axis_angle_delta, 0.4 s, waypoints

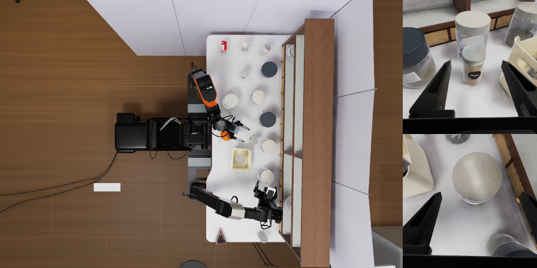R 377 -262 152, 24 66 -71, 95 -33 1, 92. L 263 5 123, 89 -41 -20, -41 -91 1, 65. Camera 10 55 2001, 1 -3 -100, 100 2 1

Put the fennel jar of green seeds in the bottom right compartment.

right position: 1.1 4.1 -4.5; rotation: 0.94 0.34 0.03 0.1; gripper: 9.3
left position: 5.3 -2.6 -3.9; rotation: 0.99 0.06 0.15 1.0; gripper: 6.6
